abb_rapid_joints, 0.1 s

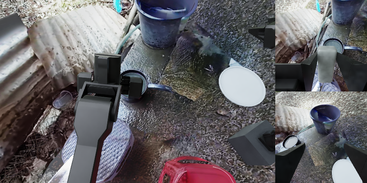R joints 0 74 90 -55 -1 0, 351 -400 294, 79 2 -62, 1 -100 -2, 86. L joints -37 126 131 -51 -9 2, 477 73 182, 64 -28 -72, -53 -84 -14, 36. Camera 214 128 646, 36 -21 -91, -50 -86 0
T_ROB_R: MoveAbsJ [-0.4,73.6,90.1,-54.8,-1.1,0.2], vmax, fine, tool0;
T_ROB_R: g_MoveTo 86.0;
T_ROB_L: MoveAbsJ [-37.2,126.2,130.8,-51.4,-9.2,1.9], vmax, fine, tool0;
T_ROB_L: g_MoveTo 35.6;

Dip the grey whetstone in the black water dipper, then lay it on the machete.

T_ROB_L: MoveAbsJ [-36.9,126.6,130.8,-52.6,-9.2,2.9], vmax, fine, tool0;
T_ROB_L: g_MoveTo 0.0;
